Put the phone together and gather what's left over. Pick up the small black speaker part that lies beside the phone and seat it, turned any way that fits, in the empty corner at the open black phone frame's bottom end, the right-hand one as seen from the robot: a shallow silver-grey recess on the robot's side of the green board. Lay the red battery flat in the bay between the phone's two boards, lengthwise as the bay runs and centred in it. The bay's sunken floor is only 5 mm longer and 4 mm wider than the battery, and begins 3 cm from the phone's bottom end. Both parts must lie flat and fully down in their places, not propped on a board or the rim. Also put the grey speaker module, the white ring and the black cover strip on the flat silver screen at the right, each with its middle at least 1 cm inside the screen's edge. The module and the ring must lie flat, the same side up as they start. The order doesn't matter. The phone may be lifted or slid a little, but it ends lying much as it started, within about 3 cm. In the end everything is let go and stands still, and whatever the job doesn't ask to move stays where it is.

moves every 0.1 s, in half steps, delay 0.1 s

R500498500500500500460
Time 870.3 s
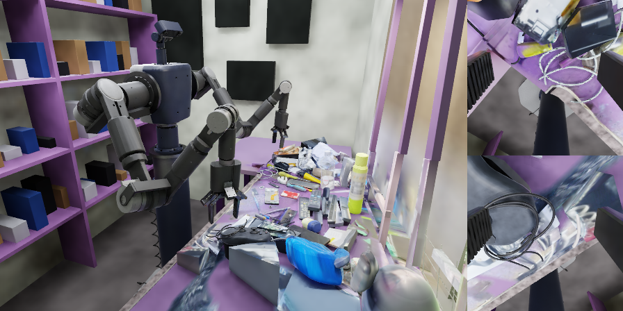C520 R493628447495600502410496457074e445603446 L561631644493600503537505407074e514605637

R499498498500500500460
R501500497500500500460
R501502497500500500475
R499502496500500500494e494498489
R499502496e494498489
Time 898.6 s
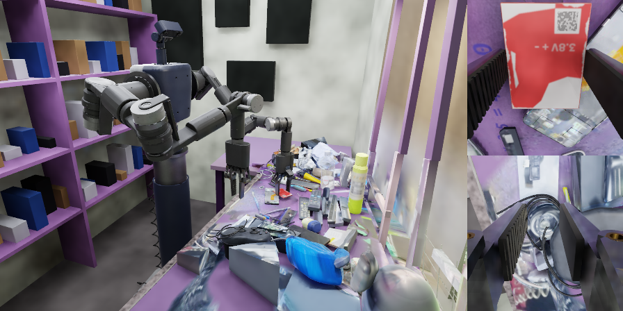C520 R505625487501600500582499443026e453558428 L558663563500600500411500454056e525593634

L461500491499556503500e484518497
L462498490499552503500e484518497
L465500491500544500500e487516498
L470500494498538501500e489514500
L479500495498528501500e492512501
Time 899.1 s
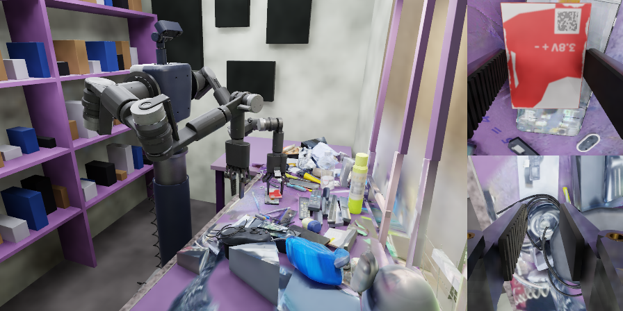C520 R505625487501600500582499443026e453558428 L548662560499600500400499500056e521597633

L488500496500516500500e496506499
L493500498500506500500e497502499
hold
hold
hold
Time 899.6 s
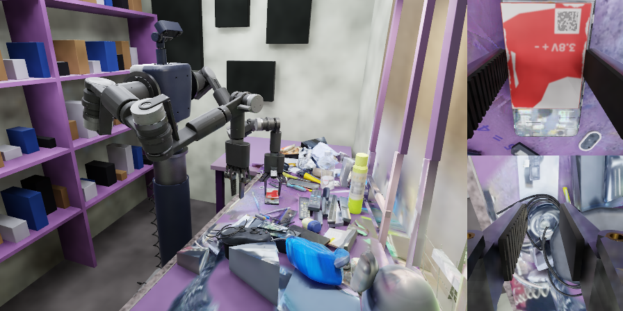C520 R505625487501600500582499443026e453558428 L546662560499600500401499510056e520598633

hold
L500502500e496504499
L498510501e491510499
L496512501e489512500
L498506501e493508498
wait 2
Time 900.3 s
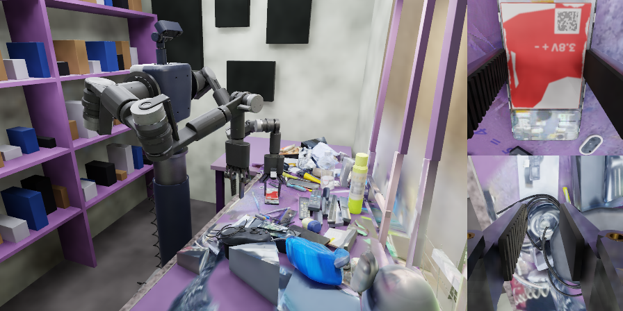C520 R505625487501600500582499443026e453558428 L546664560499600499401499510056e518599633

hold
hold
L500502500500500500514
L500500500500500500510
L500500500500500500508
hold
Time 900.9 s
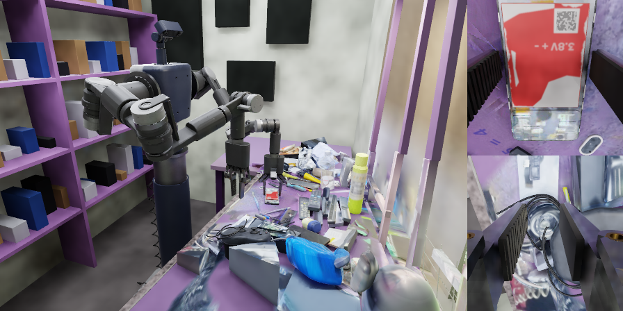C520 R505625487501600500582499443026e453558428 L546664560499600500401499511065e518599633

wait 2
L500488500
L500476500
L500472500
L502482499e517486505
L501494497e515488507
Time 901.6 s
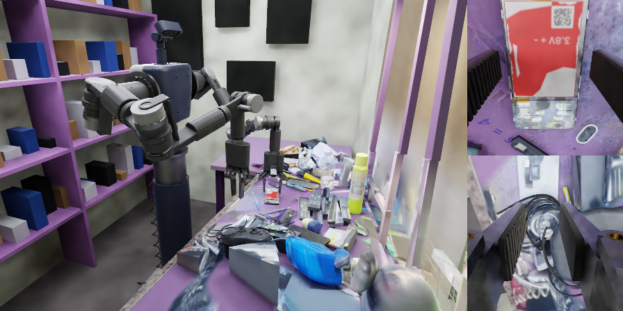C520 R505625487501600500582499443026e453558428 L545660560499600500401499511065e519598633

L505498502
hold
hold
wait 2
L500498500500500500474
L500496500500500500474
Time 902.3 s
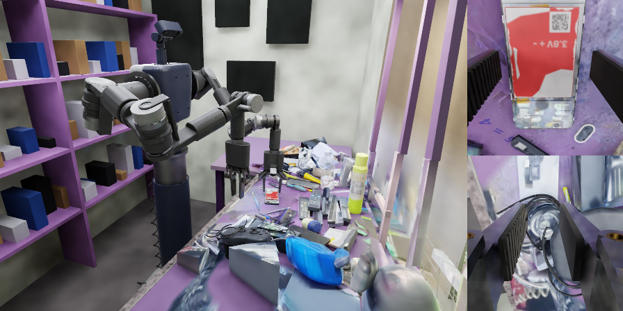C520 R505625487501600500582499443026e453558428 L545659560499600499401499511062e521597633

L500498500500500500482
hold
hold
hold
hold
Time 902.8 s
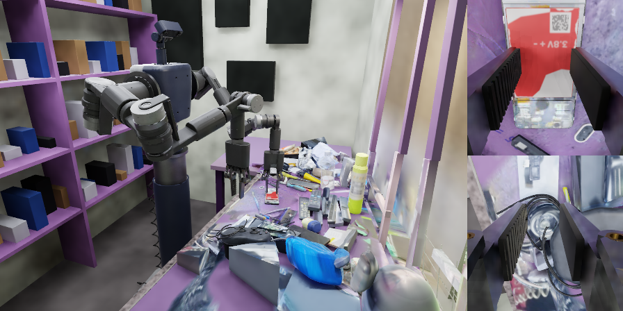C520 R505625487501600500582499443026e453558428 L545659560499600499401499511038e520598634

L498502507500496500500e498506505
L491504522500484500500e494520519
L482508545500470500500e489538534
L474512564501462502500e481552549
L470514577501456502500e476558557
L470514583500452500500e473556563
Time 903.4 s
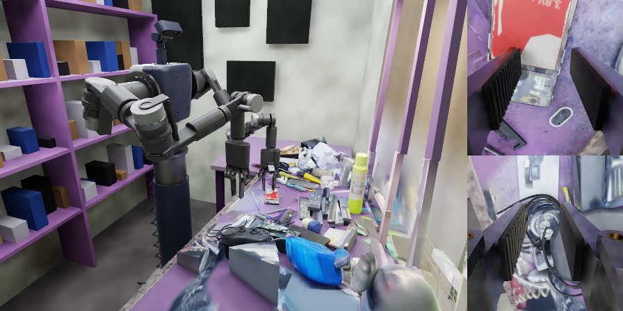C520 R505625487501600500582499443026e453558428 L541660570499600499401499486038e518604641

L471512580500456500500e472550559
L477508568500466500500e476538547
L483506542500480500500e485524529
L493504515500494500500e493508511
L499502503
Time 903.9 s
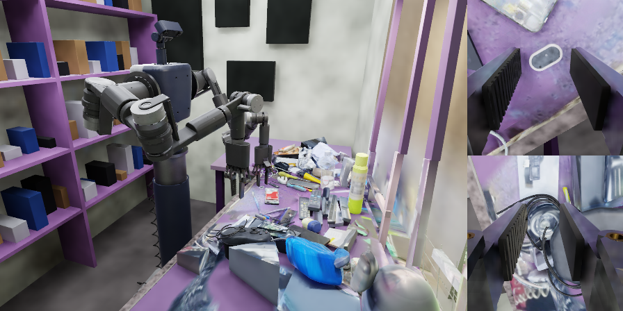C520 R505625487501600500582499443026e453558428 L536661585500600499410499456038e513614652

hold
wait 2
L500508500e496502499
L500524500e491508503
L498528501e491510503
L498516501e494504502
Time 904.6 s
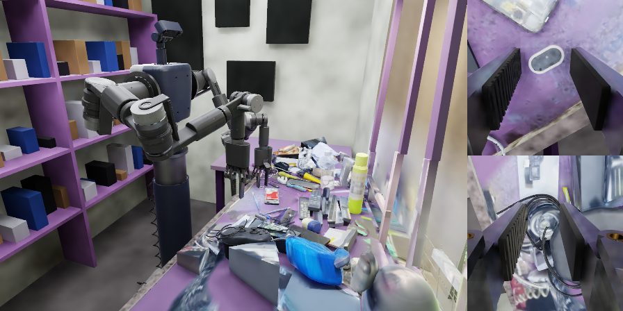C520 R505625487501600500582499443026e453558428 L536664585500600499410500456038e511615653

L498504501
hold
hold
hold
L500500500500500500489
L500500500500500500489
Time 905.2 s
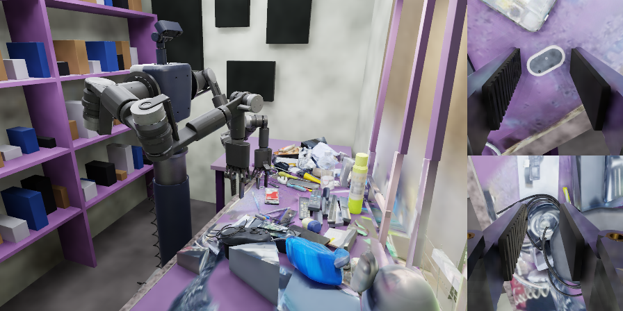C520 R505625487501600500582499443026e453558428 L536665585500600499410500456037e511616653

L501500502500500500491
hold
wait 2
L497488499
L497476499
L501472497
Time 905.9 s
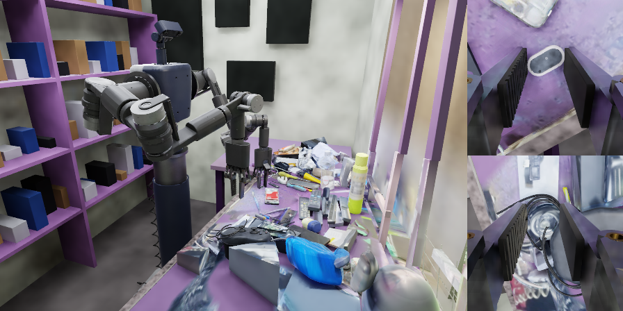C520 R505625487501600500582499443026e453558428 L536664586500600500410500456029e511616653

L501470497
L501476497
L501476496e518484498
L499472498e522482496
L504468499
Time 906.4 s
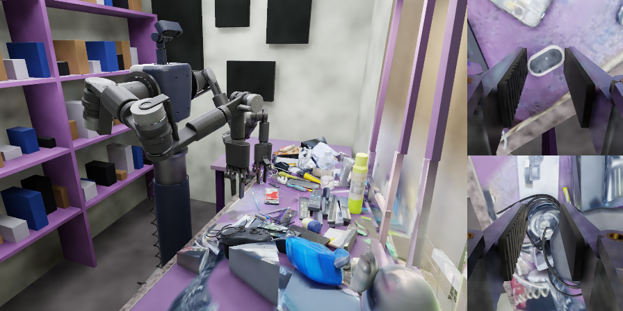C520 R505625487501600500582499443026e453558428 L535658585499600499410499456029e513613651

L502470499
L501476497
L501488497
L501496497
hold
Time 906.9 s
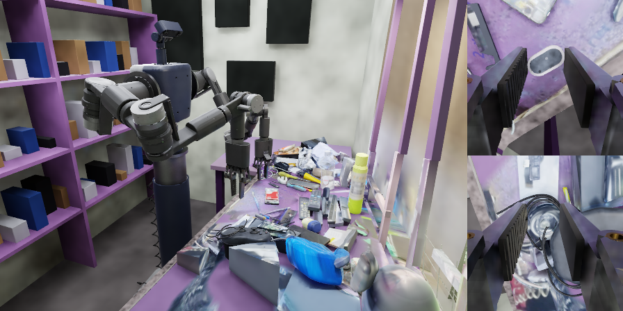C520 R505625487501600500582499443026e453558428 L536653586500600500410500456029e516611650

hold
L497500486500504500500e502496493
L489506451494512502500e503490480
L479510406488522502500e502482463
L469512371485532501500e503474448
L458512347483538500500e502464435
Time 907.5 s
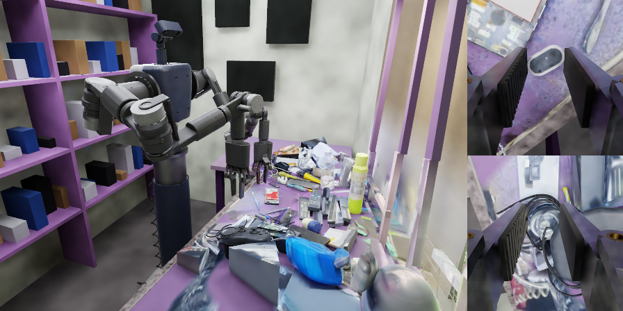C520 R505625487501600500582499443026e453558428 L533654572498600494406496467029e516608645

L452510335480540498500e500458430
L447508340480540498500e499456430
L448506347480538497500e497454431
L454502364481534494500e495456438
L462500386485528493500e493460445
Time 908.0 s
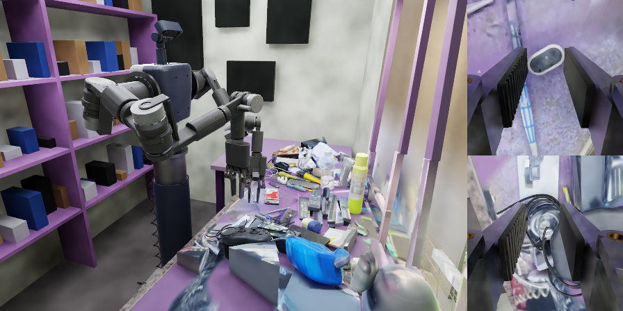C520 R505625487501600500582499443026e453558428 L521657531494597476400495504029e516599629

L472498415489520493500e493466458
L484498450494512496500e495480474
L494498483e499492490
L499500496
hold
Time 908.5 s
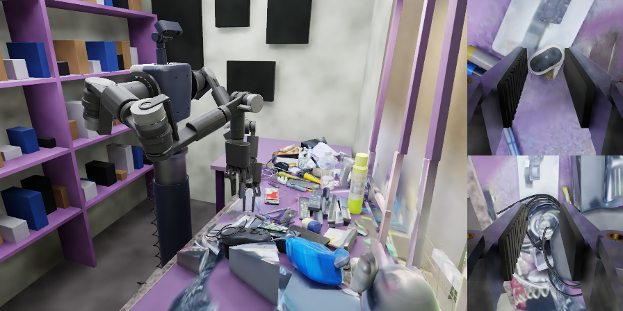C520 R505625487501600500582499443026e453558428 L516658516495595470401500517029e515593621

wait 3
L497510497498500501500e495508504
L495528493496500501500e487522505
L494534494e483524506
L493520498e491514503
L496504499
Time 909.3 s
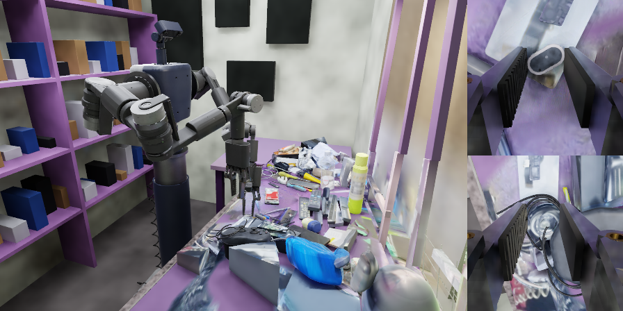C520 R505625487501600500582499443026e453558428 L515662514494595469401500517029e513595621

hold
hold
hold
L500502500500500500510
L500500500500500500510
L500500500500500500508
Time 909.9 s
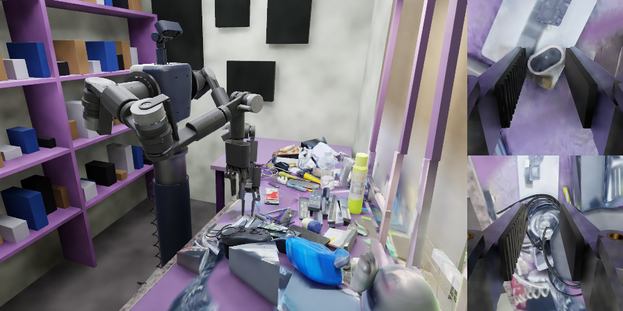C520 R505625487501600500582499443026e453558428 L515662514494595468401499517033e513595621

hold
hold
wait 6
L502474506e508498506
L504428522e522488513
L506418523e526484514
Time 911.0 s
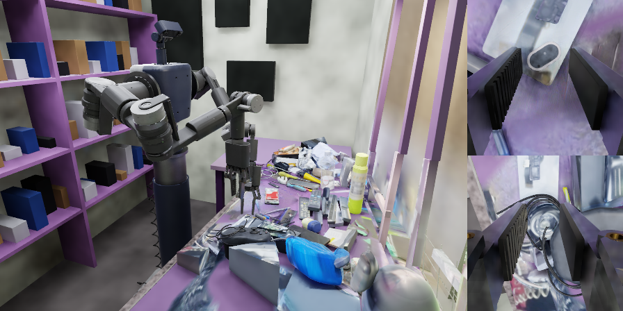C520 R505625487501600500582499443026e453558428 L514658516494595469401499517037e513595621

L508456512e516492509
L503488503
hold
hold
hold
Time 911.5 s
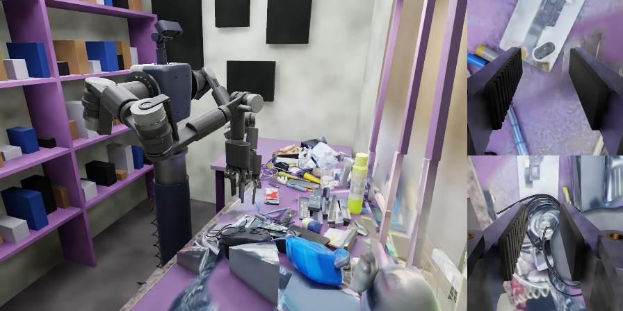C520 R505625487501600500582499443026e453558428 L515650518494595468402500517037e516593622

L500498500500500500491
L500496500498500501491
L502498499500500500493
Le492506496
Le493508498
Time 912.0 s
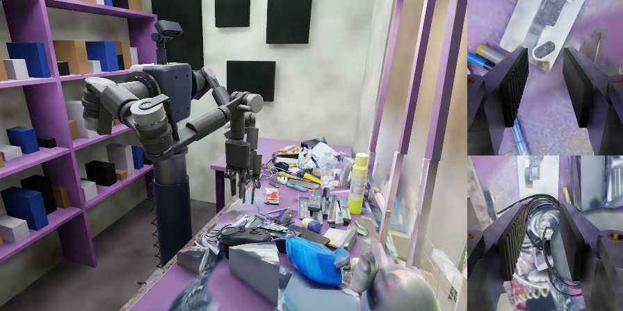C520 R505625487501600500582499443026e453558428 L516650518494595468401500517027e516593622

L496500499
hold
hold
L509504514501494502500e500512511
L538512554503478503500e501534538
L576526611506456506500e503560573
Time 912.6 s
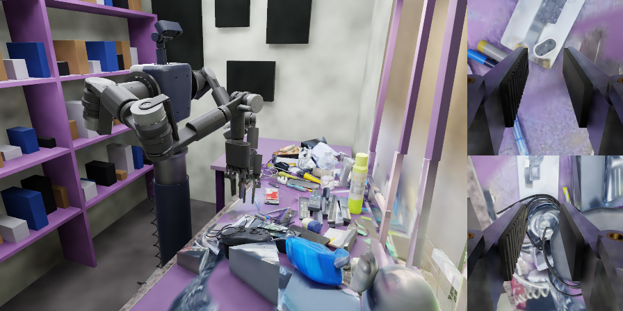C520 R505625487501600500582499443026e453558428 L517650520495595468401499513027e515596625

L601540664512440509500e499578604
L614546706513430508500e490582620
L609542729514424504500e480578630
L592536728515428501500e476564623
L565524694513442500500e476546600
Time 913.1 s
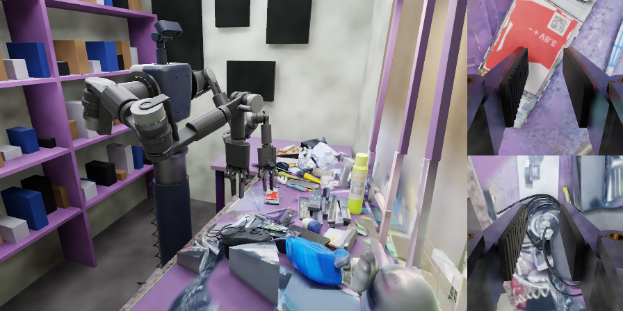C520 R505625487501600500582499443026e453558428 L544658567507598479411496454027e513613649

L536514625508464499500e482526564
L512508551504488499500e492510526
L502502512
hold
hold
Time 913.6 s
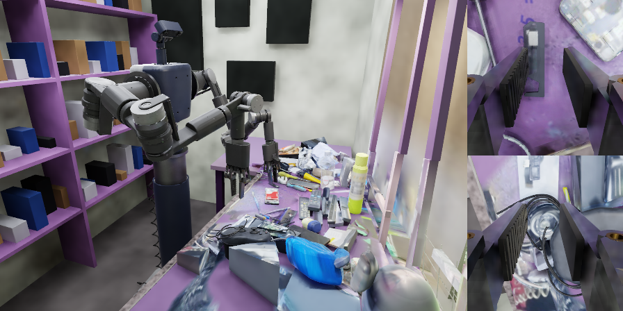C520 R505625487501600500582499443026e453558428 L551660589511598486423500436027e510618662

hold
L502506506e494504500
L507516514e487510505
L508518516e485512505
L501510510e492506501
L499502504
hold
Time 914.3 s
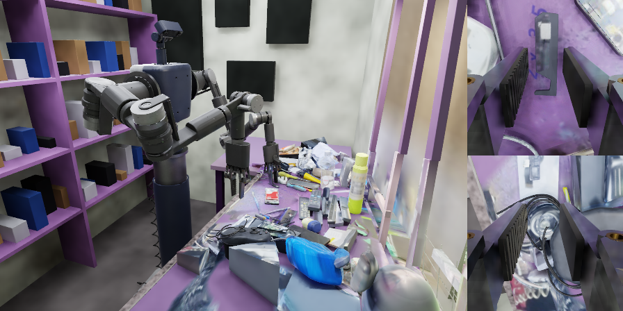C520 R505625487501600500582499443026e453558428 L552663592511598487423500436027e508620663

hold
hold
L500504500e499500498
L499512498e495504498
L499512498e493504498
L497506499e497502497
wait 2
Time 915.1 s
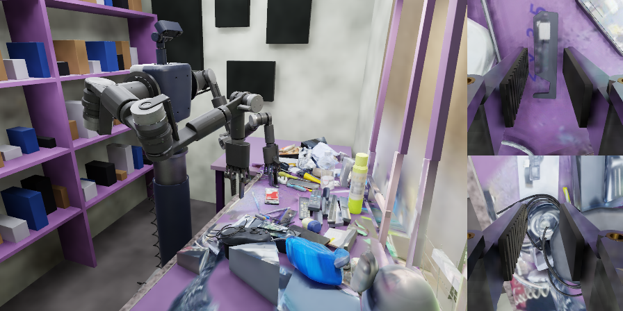C520 R505625487501600500582499443026e453558428 L552664592511598487423500436027e507621663

hold
hold
L500500500501500502488
L500500500500500500488
L502500499500500500492
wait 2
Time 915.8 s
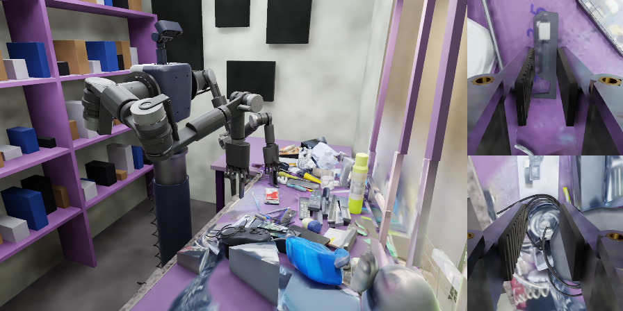C520 R505625487501600500582499443026e453558428 L552664592511599487423500436017e507621663

hold
L500488500
L500476500
L501470497
L501470497
L501470497
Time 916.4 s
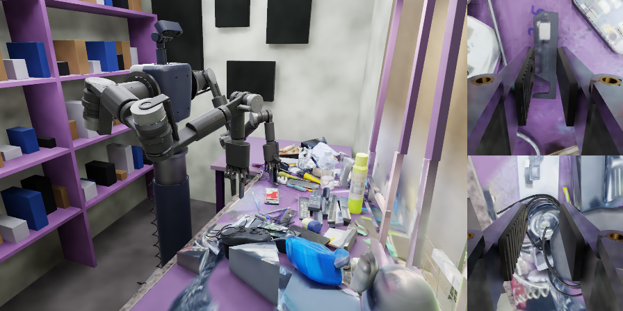C520 R505625487501600500582499443026e453558428 L552660592511599487423500436017e509619662

L502470499
L502470499
L501470497
L501482497
L501494497
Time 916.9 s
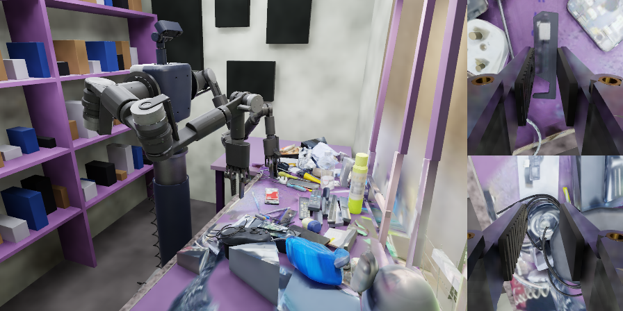C520 R505625487501600500582499443026e453558428 L552653592511599487423500436017e511617659

hold
hold
L498500484498506501500e502496495
L489504440496522501500e510488480
L475508388492540503500e517476458
L457508343488554502500e523464439
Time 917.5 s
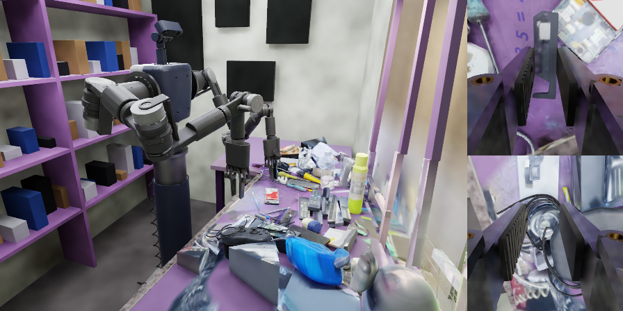C520 R505625487501600500582499443026e453558428 L550654583508598483416498445017e513615655

L441506315484562503500e524452425
L426504305484568503500e525440415
L420502312483566500500e523430409
L424498328482560496500e516428414
L429498347483554495500e510424416
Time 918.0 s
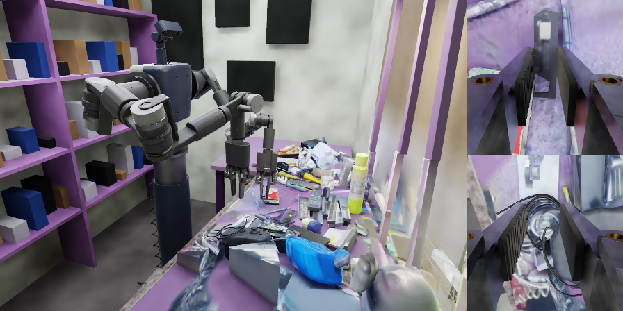C520 R505625487501600500582499443026e453558428 L532656535491594468400491503017e518602636

L444496371485544495500e507426423
L462496399488534491500e501436438
L479494429491522493500e499452456
L490496459494512496500e499470473
L499498485e500488489
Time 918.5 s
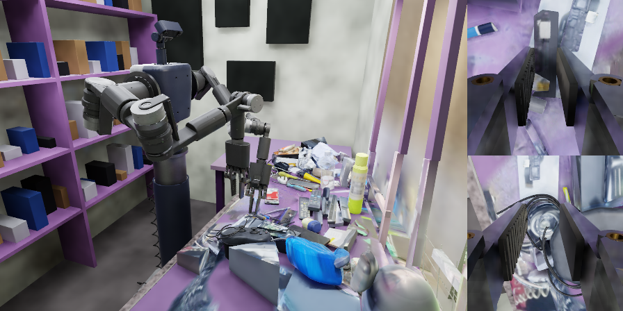C520 R505625487501600500582499443026e453558428 L520656507484591461406498535017e519587621

hold
hold
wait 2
L498512501e497504499
L496532501e492514501
L496536501e489516500
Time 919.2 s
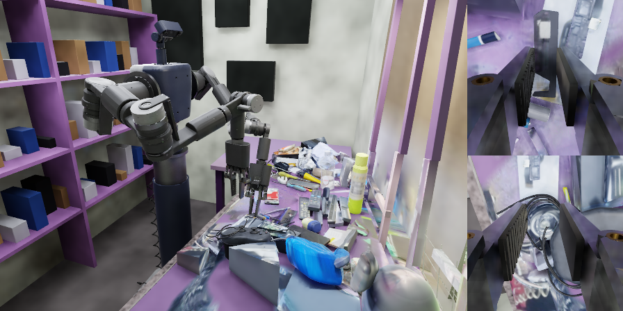C520 R505625487501600500582499443026e453558428 L520657506484590460407500536017e519586620

L497522503e494508500
L498506501
hold
hold
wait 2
L500500500500500500510
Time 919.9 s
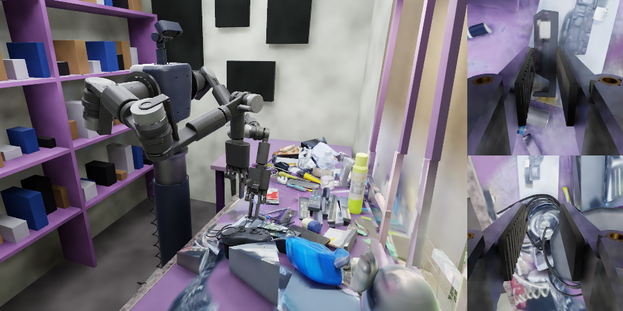C520 R505625487501600500582499443026e453558428 L520661506484591461407499536017e518588620

L500500500500500500510
L500500500500500500508
hold
hold
hold
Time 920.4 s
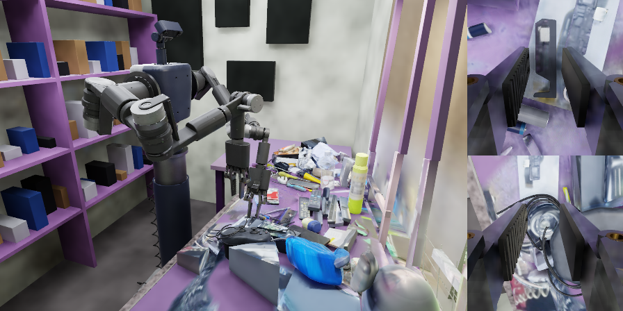C520 R505625487501600500582499443026e453558428 L520661506484591461407499536025e519587620

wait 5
L503472509e512494509
L513420531e533482527
L517406536e539478531
L516448520e521486518
L508488504
hold
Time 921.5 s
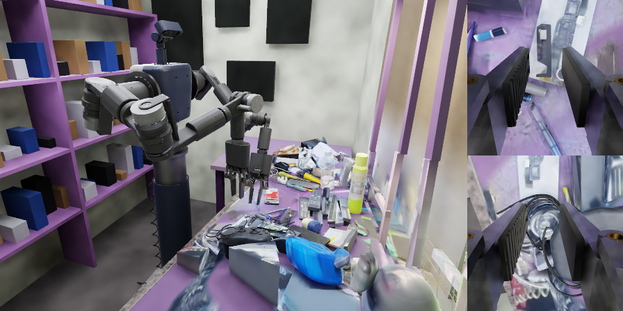C520 R505625487501600500582499443026e453558428 L521647511484590460407500537025e523585624

hold
hold
hold
hold
hold
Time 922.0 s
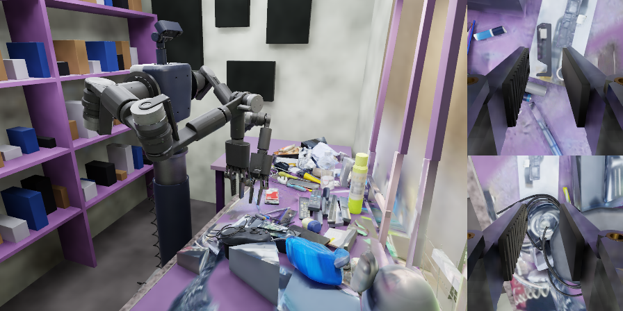C520 R505625487501600500582499443026e453558428 L521647511484590460407500537025e523585624

hold
hold
hold
hold
hold
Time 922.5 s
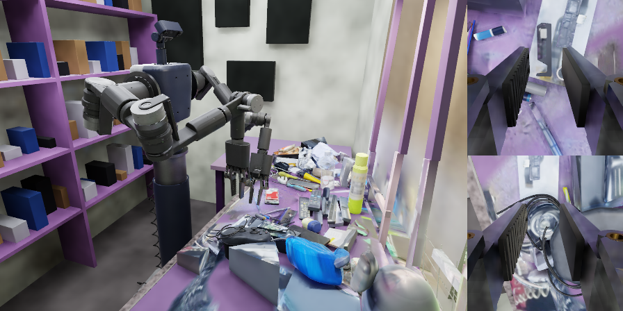C520 R505625487501600500582499443026e453558428 L521647511484590460407500537025e523585624

hold
hold
hold
hold
hold
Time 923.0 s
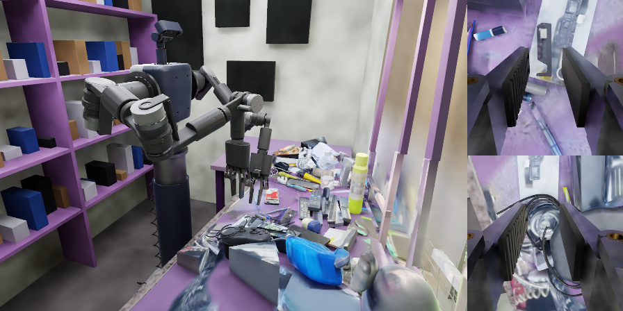C520 R505625487501600500582499443026e453558428 L521647511484590460407500537025e523585624

done
